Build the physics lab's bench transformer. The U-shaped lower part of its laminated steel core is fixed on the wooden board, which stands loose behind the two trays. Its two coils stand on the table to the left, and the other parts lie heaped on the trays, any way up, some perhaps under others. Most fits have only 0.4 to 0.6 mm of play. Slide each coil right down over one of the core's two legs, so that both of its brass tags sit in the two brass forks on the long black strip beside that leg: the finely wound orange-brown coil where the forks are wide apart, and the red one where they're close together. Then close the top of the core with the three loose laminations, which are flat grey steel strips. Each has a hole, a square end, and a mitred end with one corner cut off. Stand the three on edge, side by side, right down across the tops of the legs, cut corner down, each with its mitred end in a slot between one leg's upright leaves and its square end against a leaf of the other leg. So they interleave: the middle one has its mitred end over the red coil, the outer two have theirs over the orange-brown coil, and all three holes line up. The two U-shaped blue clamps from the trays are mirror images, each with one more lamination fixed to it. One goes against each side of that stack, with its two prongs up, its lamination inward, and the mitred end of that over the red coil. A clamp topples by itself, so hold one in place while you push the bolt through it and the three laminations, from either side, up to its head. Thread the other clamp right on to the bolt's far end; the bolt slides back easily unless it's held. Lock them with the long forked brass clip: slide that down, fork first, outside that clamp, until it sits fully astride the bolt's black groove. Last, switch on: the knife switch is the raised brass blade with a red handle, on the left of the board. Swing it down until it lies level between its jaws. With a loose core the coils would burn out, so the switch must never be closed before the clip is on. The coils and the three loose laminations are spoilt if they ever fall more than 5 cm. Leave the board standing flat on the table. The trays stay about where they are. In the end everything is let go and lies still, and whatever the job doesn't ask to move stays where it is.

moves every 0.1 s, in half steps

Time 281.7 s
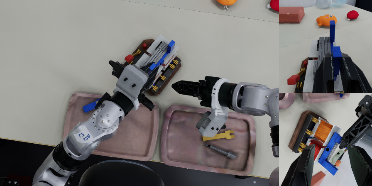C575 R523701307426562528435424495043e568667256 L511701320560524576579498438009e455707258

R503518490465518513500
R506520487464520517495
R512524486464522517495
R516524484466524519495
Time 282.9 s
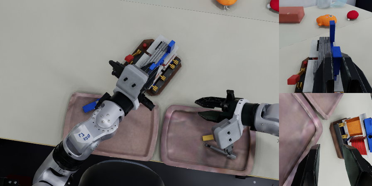C575 R535713298419555523471429564029e570671251 L511701320560524576579498438009e455707258

R546526464463524509500
R547524460463526507500
R545522458462526505500
R543520458460526503500
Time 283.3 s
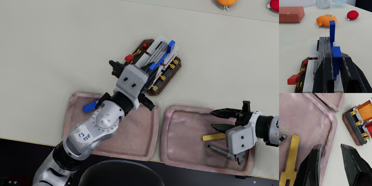C575 R543716292421557524484444581027e573670246 L511701320560524576579498438009e455707258

R539520457460526501500
R540520454462528499500
R538520453461528497500
R534516453463528495500
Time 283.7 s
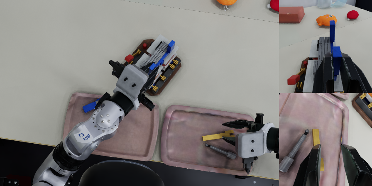C575 R550718285426563524498463593027e574665241 L511701320560524576579498439009e455707258

R534514453463530493500
R532512453462530491500
R529512456464530491500
R527510458466530488500
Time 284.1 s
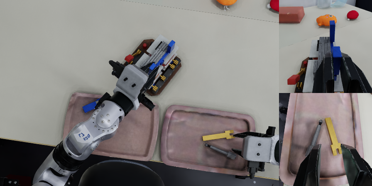C575 R556718279434572524514481597027e575659235 L511701320560524576579498439009e455707258

R523510461468530490500
R516508470477522493500
R514508472481518492500
R515506474483518492500
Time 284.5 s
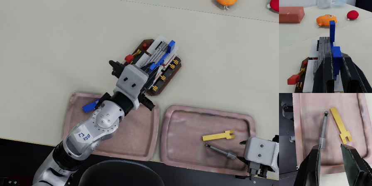C575 R558718275440577523525490596027e575655231 L511701320560524576579498439009e455707258

R515504476483518492500
R512504480485514494500
R512504482487514494500
R512502480487514494500
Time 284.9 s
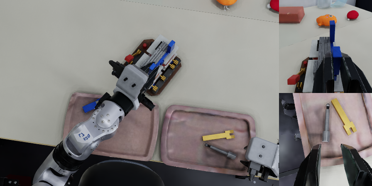C575 R561718272447582522535497594027e574653227 L511701320560524576579498439009e455707258

R514502480487516494500
R508502485489510495500
R505504489494506497500
R503504494
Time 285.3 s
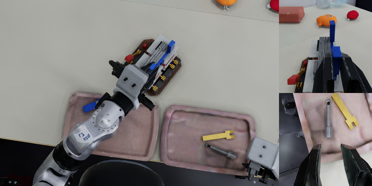C575 R561718271450584522540500592027e573651226 L511701320560524576579498439009e455707258

R505504493
R505504493
R503504494
R503504494
R503504496
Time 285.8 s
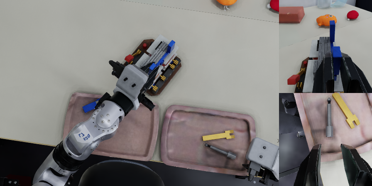C575 R562718270450584521540501592027e573651226 L511701320560524576579498439009e455707258

R501502496
hold
hold
hold
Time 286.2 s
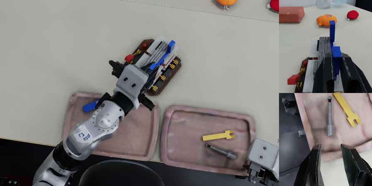C575 R562719270450584521540501592027e573651226 L511701320560524576579498439009e455707258

hold
R489520507500498502500
R477538513502498504500
R474546514
R479542511
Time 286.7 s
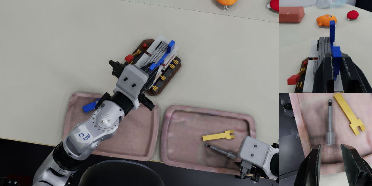C575 R558724272448583522539500592027e574654229 L511701320560524576579498439009e455707258

R483532508
R488524504
R492516501
R492514499
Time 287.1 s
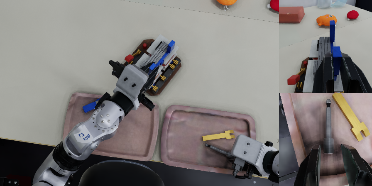C575 R556728274449583522540500592027e575656231 L511701320560524576579498439009e455707258

R496510497
R496506497
R498504496498500502473
R498504496498500502473
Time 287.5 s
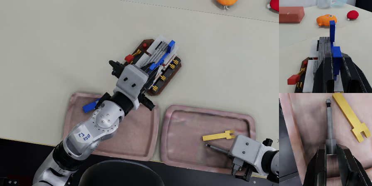C575 R556728274449583523540499592013e575657232 L511701320560524576579498439009e455707258

R498504496498500502487
R498504496498500500487
R498504496498500500487
R498490496
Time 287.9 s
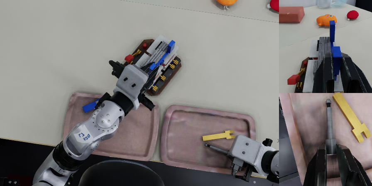C575 R556728274449583523540499592013e575657232 L511701320560524576579498439009e455707258

R499478496
R500466498
R499458506
R497468510
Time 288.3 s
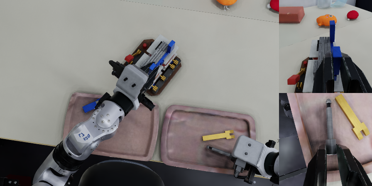C575 R556724272449584521540502592013e574654229 L511701320560524576579498439009e455707258

R495480509
R497488510
R497490510
R499490510
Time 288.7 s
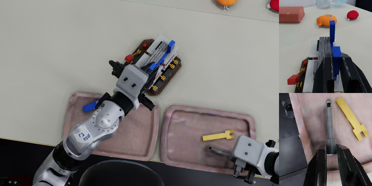C575 R556724272449584520540502592013e574654229 L511701320560524576579498439009e455707258

R499490510
R499492508
R499496506
hold
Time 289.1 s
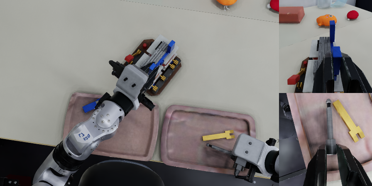C575 R556723273449583522540501592013e574653229 L511701320560524576579498439009e455707258

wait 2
R502494528495500505490
R506490558487498508490
R511492553488500504490
R513490555490504501490
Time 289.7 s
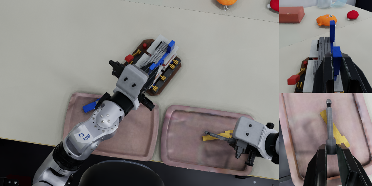C575 R555722280445582517537506593013e575657235 L511701320560524576579498439009e455707258

R510488563490504503490
R506486580490504503490
R507484582492510501490
R500482581492512501490
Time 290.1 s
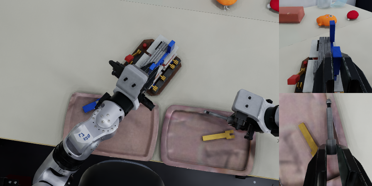C575 R554720294443582512538513592013e572662247 L511701320560524576579498439009e455707258

R496482579494514501490
R486478576496518499490
R477474572496522499490
R479478553498518498490
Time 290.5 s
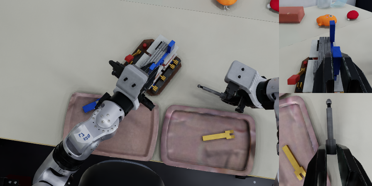C575 R550717307444582514545516588013e567664257 L511701320560524576579498439009e455707258

R475480538498520500490
R464478533500520500490
R442472522498522502490
R435470509497520504490
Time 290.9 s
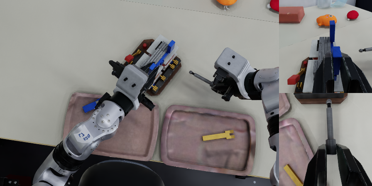C575 R544714312446582520555517582013e566662259 L511701320560524576579498439009e455707258

R439472500497518504490
R462480501498510502490
R468482500500508502490
R472482500502508502490
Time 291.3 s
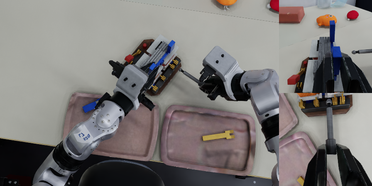C575 R537711311447582522562519576013e566661259 L511701320560524576579498439009e455707258

R466480498501506504490
R470480500
R476482501502502502490
R478486505
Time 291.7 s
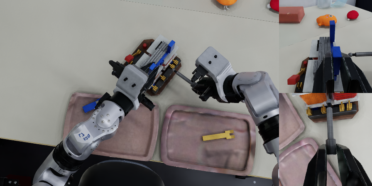C575 R532710310446581523564521574013e566660259 L511701320560524576579498439009e455707258

R481488511
R482490516
R482490516
R490490513
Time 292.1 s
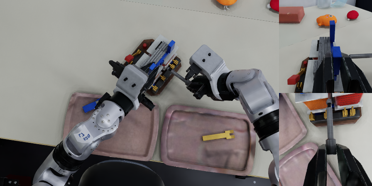C575 R530710311446581523564521574013e565660260 L511701320560524576579498439009e455707258

R495490509
R497490508
R497490508
R497490508
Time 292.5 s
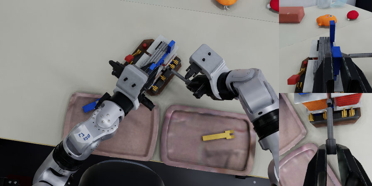C575 R530709312446581523564521574013e565660261 L511701320560524576579498439009e455707258

R495490507
R497492504
R498496502
hold
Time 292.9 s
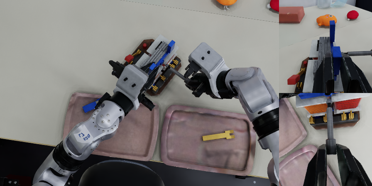C575 R529708312446581524564521574013e564660261 L511701320560524576579498439009e455707258

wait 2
R496500502500500502490
R495500505502498504490
R493500505
R495502505
R496504502
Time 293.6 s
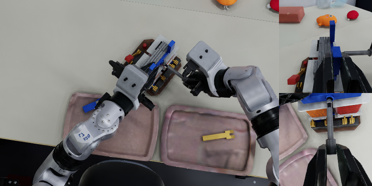C575 R527708313444579525562520575013e564660261 L511701320560524576579498439009e455707258

R497504504
R498504502
R502504502
hold
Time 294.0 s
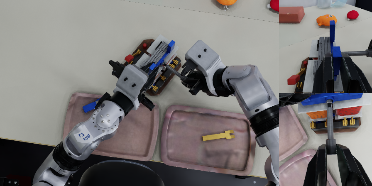C575 R527708314444579525563520575013e564660262 L511701320560524576579498439009e455707258

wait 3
R502504500
R502504498
R500504500
hold
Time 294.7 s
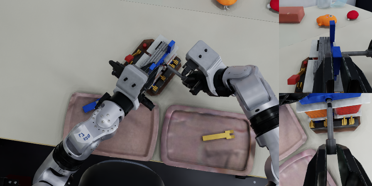C575 R527709314444579525563521575013e564661262 L511701320560524576579498439009e455707258

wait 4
R498502502
R496500502
R496500502
R496500502
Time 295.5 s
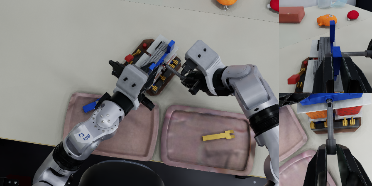C575 R527709314444579524562521575013e563661262 L511701320560524576579498439009e455707258

R493500505
R489498507
R489498511
R487496512
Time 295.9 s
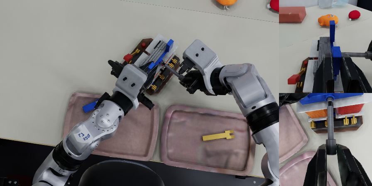C575 R526709314444580523563523575013e562661263 L510701320559524577580499440009e455707258

R488494514 L503500496
R488492514 L507500495
R486492516506498501490 L507500495
R490492513 L505500495
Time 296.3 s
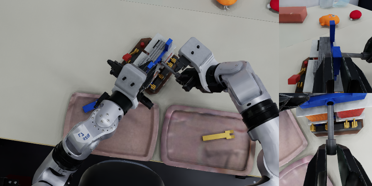C575 R524710316444579523562522575013e561662265 L510701321558524577580499440009e454707258

R495490511 L505502495
R497490506 L505502495
R497490506 L503500496
R497490506 L504502498
R499490506 L502500498
R499490506
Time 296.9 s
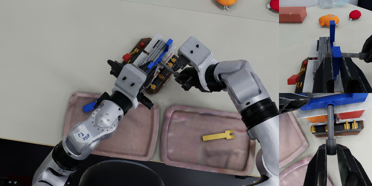C575 R523710316444579523562522575013e560662265 L510701321559524577580499440009e454707258

R499490506
R499492506
R499492504
R499494504
R499494504
R499494504
R499496504
R499496504
R500498502
R500498502
